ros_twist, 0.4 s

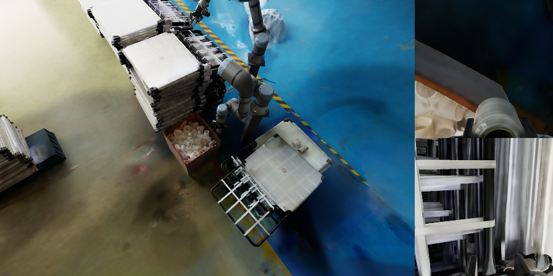R 619 -364 881, 52 24 -82, 63 54 56, 39. L 317 419 442, 0 0 -100, -93 36 0, 47. Camera 388 1268 1934, 2 -45 -89, -100 -7 2

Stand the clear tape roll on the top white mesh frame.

right_twist: {linear: {x: 0.000, y: 0.000, z: 0.000}, angular: {x: 0.00, y: 0.00, z: 0.00}}
right_gripper: {position: 0.038}
left_twist: {linear: {x: -0.182, y: 0.226, z: 0.010}, angular: {x: 0.00, y: 0.00, z: 0.94}}
left_gripper: {position: 0.006}
